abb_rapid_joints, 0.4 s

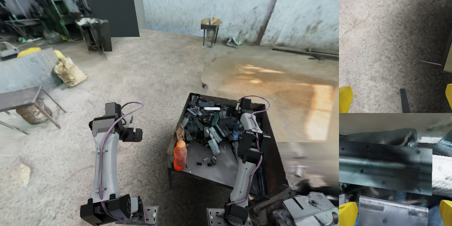R joints -17 134 117 -25 -1 -1, 606 -404 132, 72 -19 -67, -25 -97 0, 82. L joints 12 78 97 -84 5 10, 273 275 294, 44 1 -90, 2 -100 0, 94. Camera -104 42 845, 70 4 -71, 4 -100 -2
T_ROB_R: MoveAbsJ [-16.7,133.6,116.5,-25.3,-1.5,-1.1], vmax, fine, tool0;
T_ROB_R: g_MoveTo 82.1;
T_ROB_L: MoveAbsJ [12.5,77.6,96.7,-83.7,4.9,10.1], vmax, fine, tool0;
T_ROB_L: g_MoveTo 94.4;

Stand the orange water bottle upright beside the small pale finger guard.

T_ROB_R: MoveAbsJ [-16.7,131.8,116.2,-25.9,-1.5,-1.3], vmax, fine, tool0;
T_ROB_R: g_MoveTo 81.9;
